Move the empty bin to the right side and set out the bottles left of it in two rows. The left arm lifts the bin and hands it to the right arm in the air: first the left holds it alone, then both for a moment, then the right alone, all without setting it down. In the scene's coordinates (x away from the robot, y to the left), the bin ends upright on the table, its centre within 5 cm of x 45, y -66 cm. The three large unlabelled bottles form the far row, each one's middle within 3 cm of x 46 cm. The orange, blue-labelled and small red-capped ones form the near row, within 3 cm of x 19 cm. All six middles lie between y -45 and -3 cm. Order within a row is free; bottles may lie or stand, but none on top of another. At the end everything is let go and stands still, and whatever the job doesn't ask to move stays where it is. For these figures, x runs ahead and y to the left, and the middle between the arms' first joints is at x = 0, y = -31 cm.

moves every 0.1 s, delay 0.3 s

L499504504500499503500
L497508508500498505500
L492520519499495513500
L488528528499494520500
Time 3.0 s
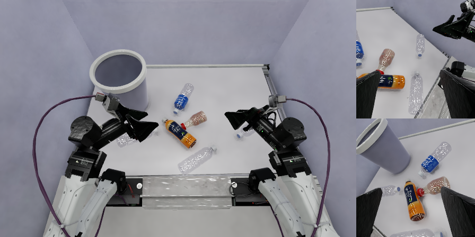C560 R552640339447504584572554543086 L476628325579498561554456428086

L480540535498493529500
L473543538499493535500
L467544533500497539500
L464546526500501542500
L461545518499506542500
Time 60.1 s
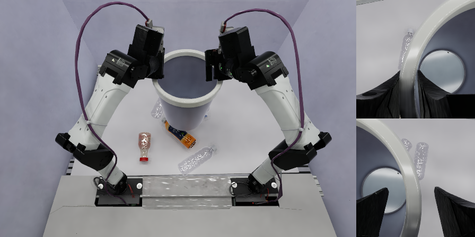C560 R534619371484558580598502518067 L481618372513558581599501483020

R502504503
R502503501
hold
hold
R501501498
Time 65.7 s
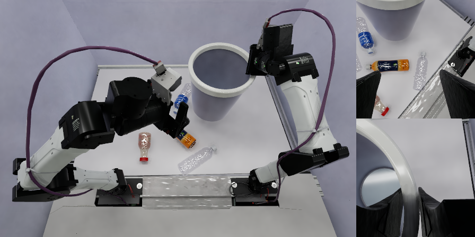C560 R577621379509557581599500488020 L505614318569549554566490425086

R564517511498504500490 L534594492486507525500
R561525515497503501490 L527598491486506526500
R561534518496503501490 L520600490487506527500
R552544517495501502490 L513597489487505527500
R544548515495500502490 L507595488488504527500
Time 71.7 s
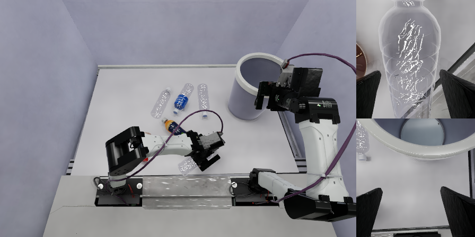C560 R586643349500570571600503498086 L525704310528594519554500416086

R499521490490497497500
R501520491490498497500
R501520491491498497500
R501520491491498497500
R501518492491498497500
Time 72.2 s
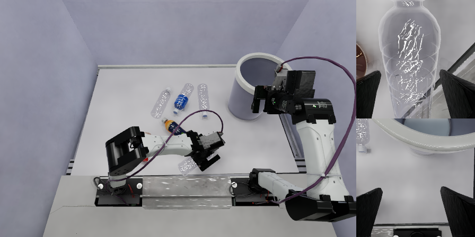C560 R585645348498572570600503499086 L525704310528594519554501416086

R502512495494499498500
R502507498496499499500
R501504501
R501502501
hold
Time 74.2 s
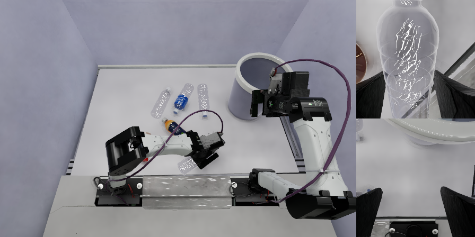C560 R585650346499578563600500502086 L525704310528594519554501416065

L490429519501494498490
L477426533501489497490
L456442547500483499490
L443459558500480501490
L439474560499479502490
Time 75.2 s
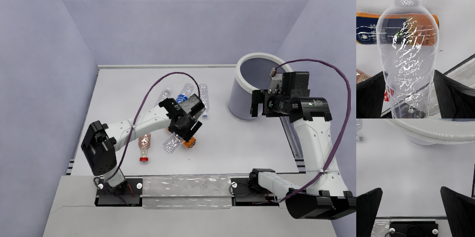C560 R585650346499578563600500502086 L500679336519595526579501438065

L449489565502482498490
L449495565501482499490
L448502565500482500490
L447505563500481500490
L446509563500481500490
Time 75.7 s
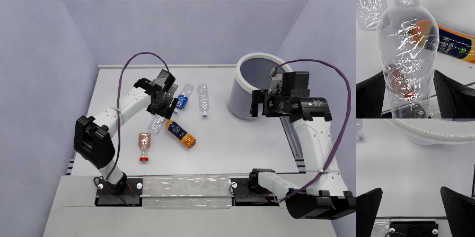C560 R585650346499578563600500502086 L478675360512594532593501463065

L446512564501481499490
L450524560501482499490
L453534555500484500490
L468544541501488499490
L480549534503492499490
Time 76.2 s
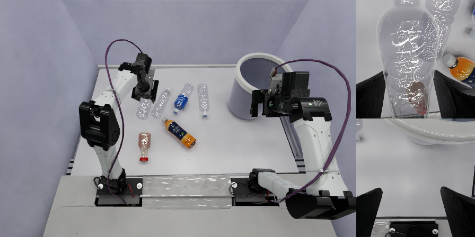C560 R585650346499578563600500502086 L456680383502594533599501489065

L491544523505495499490
L496541517505497499490
L496534515504497499490
L496526515504497499490
L496517514504497499490
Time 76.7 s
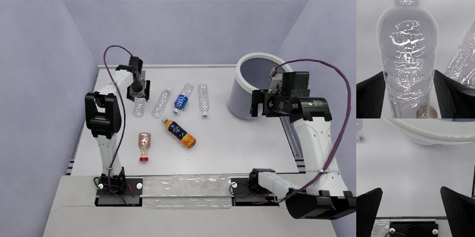C560 R585650346499578563600500502086 L448697391499595530600501498065

L496511511503497499490
L496509509502497500490
L495508507502497500490
L495508507
L496509506
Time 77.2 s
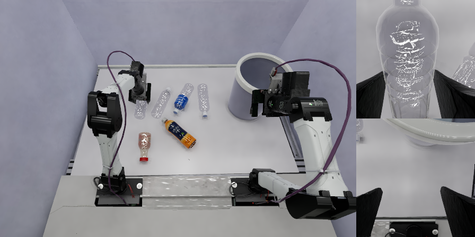C560 R585650346499578563600500502086 L449701392500594533600501498065

L496507505
L496506503
L497504501
L498501500
hold
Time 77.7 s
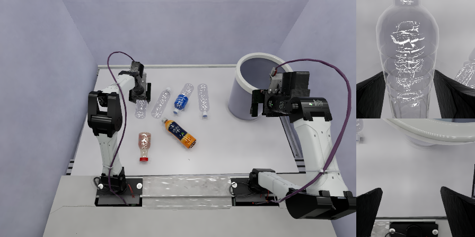C560 R585650346499578563600500502086 L448703394500594534600501500065

hold
hold
R495501503500498500500 L500499500499501500522
R490502505499497500500 L500499500499501500522
R473504511497491500500 L500499500499501500521
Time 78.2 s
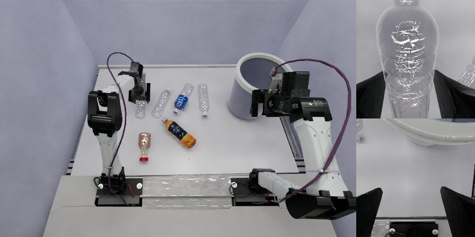C560 R585650346499578563600500502086 L448703394499594534600500500065

R459508516496486500500
R442514519493481499500 L500492500
R434519518492480499500 L500485500
R430521515492481498500 L500466501
R430523513492482497500 L500448502
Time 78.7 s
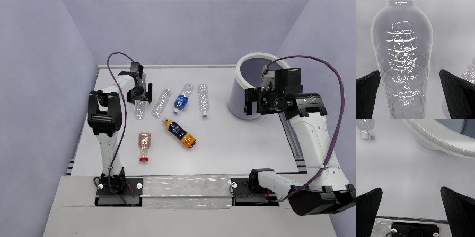C560 R574651350489579560599502516086 L448704394499594533600501500086

R431526509492484495500 L495430493504500499500
R431528507492484494500 L489420482507500499500
R432532502493485494500 L479421459511500499500
R433534498493486493500 L473419448517501499500
R435537493493487492500 L472437436520502500500
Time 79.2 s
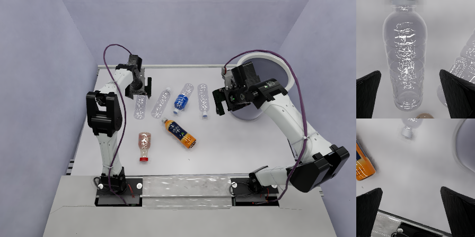C560 R544659354474586545590504544086 L447690394499594535600500501086

R436538490493487492500 L475453439522502500500
R442540486494488492500 L482474451521503501500
R448540482495489492500 L487486463519503501500
R459534482496491492500 L492492480516503501500
R466529483498492493500 L495494490513503501500
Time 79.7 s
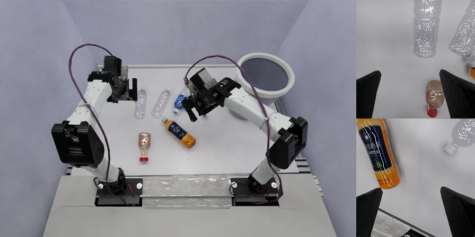C560 R516673352471591530578504562086 L435668369498586552600500504086

R479522488499495494500 L499493500511503501500
R488517491500497494500 L501493504508503501500
R496511495500499495500 L502493506506503500500
R499508498500500495500 L502493506506503500500
R502507498500501495500 L502493505505502500500
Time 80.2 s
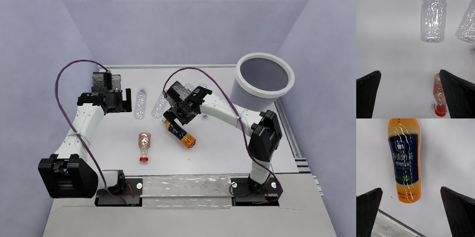C560 R502682346472593523571504570086 L432668361498580560600501503086

R503508497500501495500 L502494505505502500500
R505509496500500495500 L501494503504502500500
R505510495499500495500 L501496502503501500500
R505510495499500495500 L501498501
R505509495499500495500
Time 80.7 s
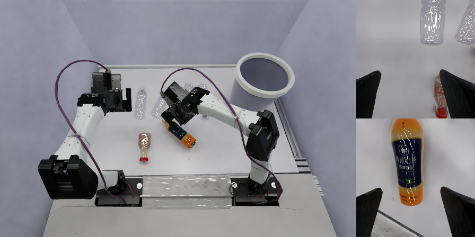C560 R501682346472593524571503570086 L433667362498578563600501501086

R505507496499500496500
R505505496499500497500
R505503497
R504503497
R503502498
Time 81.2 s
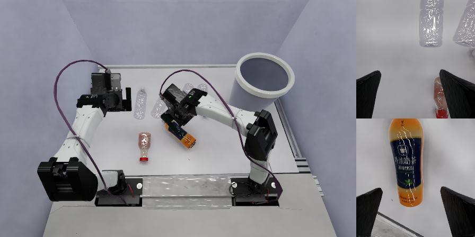C560 R501684346475594524571501570086 L433666363499577564600501501086

hold
hold
hold
hold
R494502502501500503500
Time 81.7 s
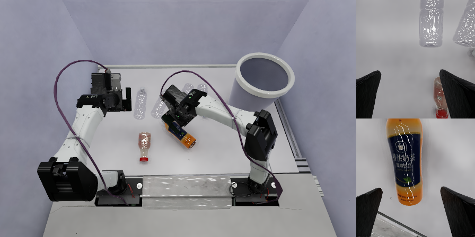C560 R502685345477595523571500570086 L433666363499577564600501501086

R488505504503500505500
R485517502503499505500
R481526501503498505500
R484534500502498504500
R488540502502499503500
R492539503
R494535504501500502500
R492523505502500503500
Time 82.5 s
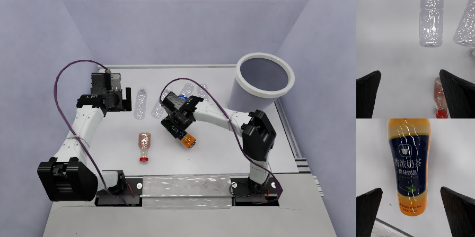C560 R502698342478595522570500572086 L433666363499577564600501501086

R490514506502500503500
R491507505502500504500
R492503505502500503500
R493502504502500503500
R493501504502500503500
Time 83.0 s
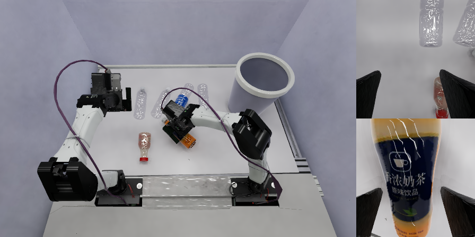C560 R502706342478595521570500571086 L433666363499577564600501501086

R494501504
R494500503
R494500503
R496500502
R497500501
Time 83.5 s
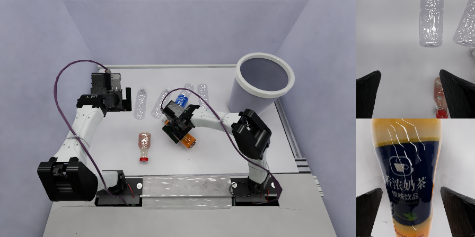C560 R501706343477595522570500571086 L433666363499577564600501501086

hold
hold
hold
hold
hold
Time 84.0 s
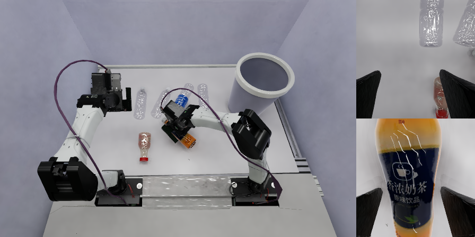C560 R500707343476594523570501571086 L433667363499577564600501501086

hold
R500499500500500500460
R500499500500500500460
R500499500500500500460
R500498500500500500460
R500492500500500500460
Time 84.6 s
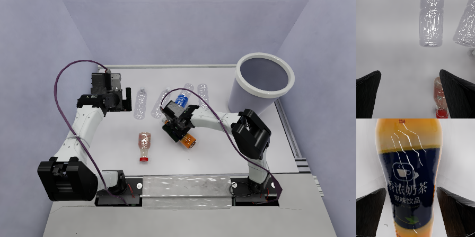C560 R500707343476594523570501571059 L433667362499577564600501501086

R500485500500500500460
R497475492500510500490
R493466484500519500490
R489468475501530501490
R488472469501538501490
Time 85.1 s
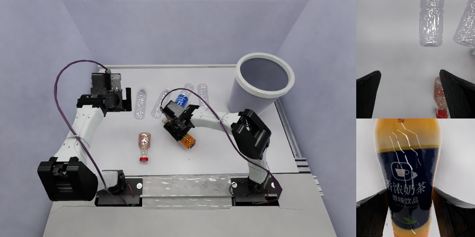C560 R500706343477595522571501570059 L433667362499577564600501501086

R491479469501543501490
R493481472502547501490
R494487478503545501490
R496495481503542500490
R501509487502533498490
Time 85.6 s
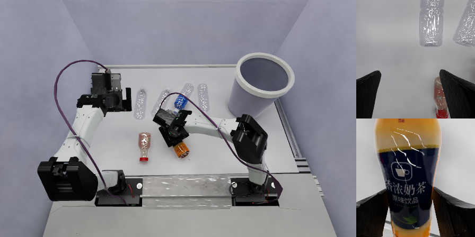C560 R494700330487595528591501540059 L433667362499577564600501501086

R504520492502526497490
R506519499502517497490
R507516503503511498490
R508510504503506498490
R507506504503503498490
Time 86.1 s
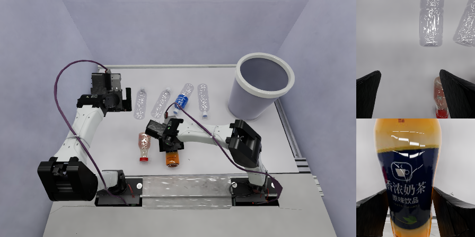C560 R491703323497595531600501505059 L433667362499577564600501501086

R506503504503502498490
R506502504502501498490
R506502504502501497490
R507502504502501497490
R507502503502501497490
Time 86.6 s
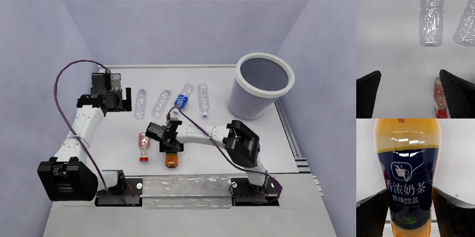C560 R491705323498595532600502501059 L433667362499577564600501501086

R506502502
R505501501
R503500501
R502500500
R502500499
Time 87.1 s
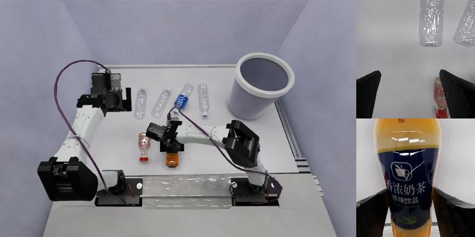C560 R492705324500594534600500500059 L433667362499577564600501501086

hold
hold
hold
hold
hold
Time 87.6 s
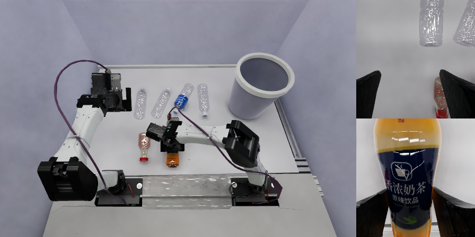C560 R493705324501594534600499500059 L433667362499577564600501501086

hold
R499499500500500501528 L504498504500501500500
R499499501500500501528 L508497509499503500500
R499499500500500501527 L520494521498505500500
L532488534498508499500
R499493500 L547484546499511499500
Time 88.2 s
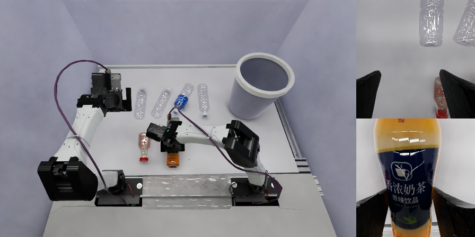C560 R493706324501594534600499500084 L433668363499578563600501501086

R499487500 L555485550499512499500
R499469501 L562492546498512500500
R498451501 L566497542497512501500
R509435512500500503500 L568503535497512501500
R525428520500500504500 L568506531497511501500
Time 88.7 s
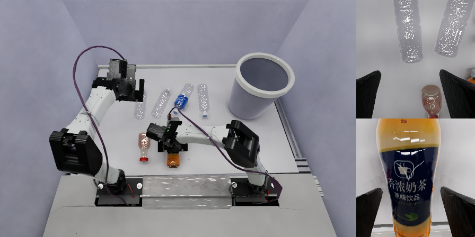C560 R493705324502594533600497500086 L451667379509581558599499485086

R547430528499500504500 L569510525497510501500
R559432533499500505500 L570513521497510502500
R564440530499498506500 L567515514498509502500
R568452523499495505500 L564517508498509502500
R572464514499493504500 L552515503498507502500
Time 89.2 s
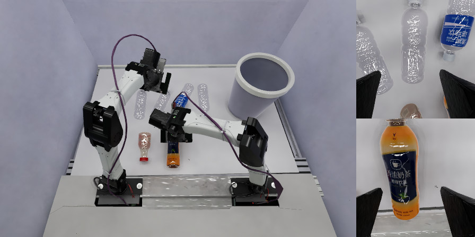C560 R502684333501594535600501495086 L480673391517585550595499469086

R572469510500493504500 L543510502499506502500
R572473504502492505500 L529504502500503501500
R571475501505492506500 L519500501
R572480495507491505500 L509495501
R569482494510491505500 L504492502
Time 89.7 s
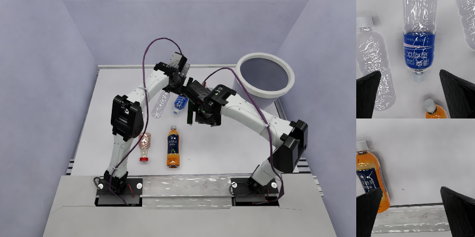C560 R532670343498593537600505492086 L502683393521587544591500457086

R567487489513491504500 L502491503
R565491486515490503500 L503491503
R559497481516490500500 L503491503
R554500480518489498500 L503492503
R540504483517488496500 L502496501
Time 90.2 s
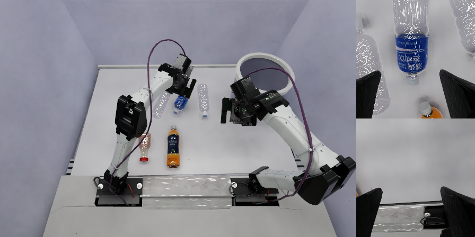C560 R565665338498590545599507490086 L503684392520588543591500458086

R531505487516489494500
R517502495513488495500
R509500501511489496500
R502497507509490498500
R497496510508492500500
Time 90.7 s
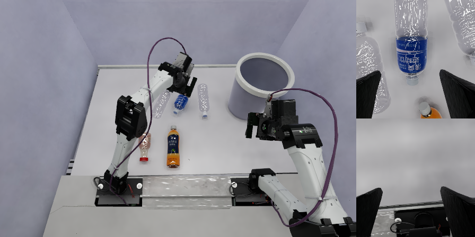C560 R585668327503582557600502492086 L504682393521587545591500458086

R494495511506493501500
R494495511506494502500
R494494511506495502500
R494494511506495502500
R495495509505496502500
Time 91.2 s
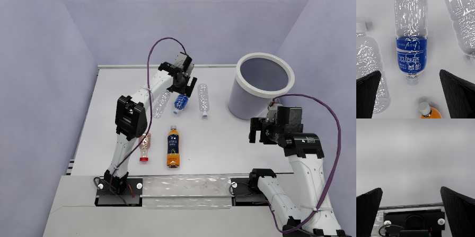C560 R587669325503580560600499496086 L504682393521587545591500458086

R497497506504497501500
R498498504
R499500501
R500500500
hold
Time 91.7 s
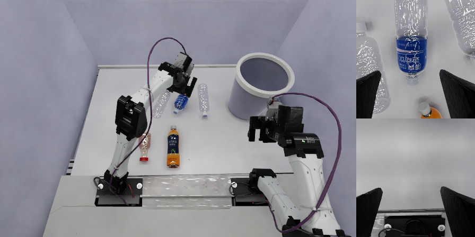C560 R585667328499577564600501501086 L504682393521587545591500458086

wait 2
L502503504501501500500
L504506508502501499500
L506516511
L508524515
L509531518501501499500
L509536519
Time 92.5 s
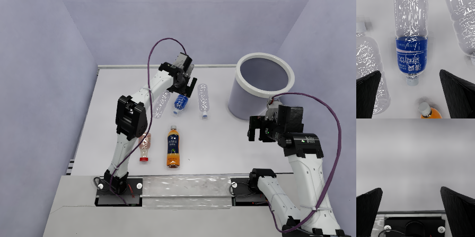C560 R585667329499577564600501501086 L504683394521587545591500458086

L509536520
L510529523503501498500
L511517524505501497500
L511509525506501497500
L510501523506501496500
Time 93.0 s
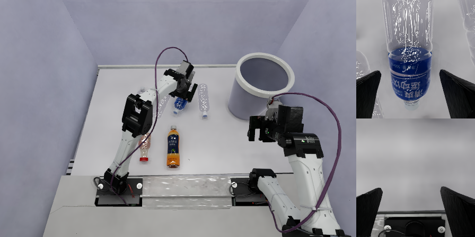C560 R585667329499577564600501501086 L506701397518590541591501458086

L508497519505501496500
L505493515505501497500
L505491513504502497500
L504489512504502497500
L504489511504502497500
